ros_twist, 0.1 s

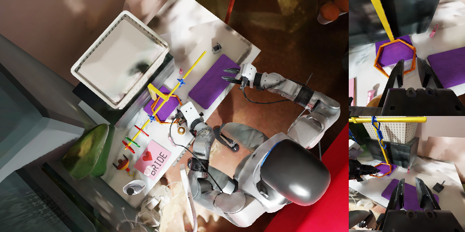R 282 -210 146, 88 36 -32, 38 -93 -1, 20. L 334 -21 67, 77 -21 -60, -28 -96 -2, 24. Camera 246 141 1170, 8 -11 -99, -78 -63 0

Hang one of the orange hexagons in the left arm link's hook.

right_twist: {linear: {x: 0.000, y: 0.000, z: 0.000}, angular: {x: 0.00, y: 0.00, z: 0.00}}
right_gripper: {position: 0.020}
left_twist: {linear: {x: 0.010, y: -0.008, z: -0.027}, angular: {x: 0.03, y: 0.10, z: -0.04}}
left_gripper: {position: 0.024}
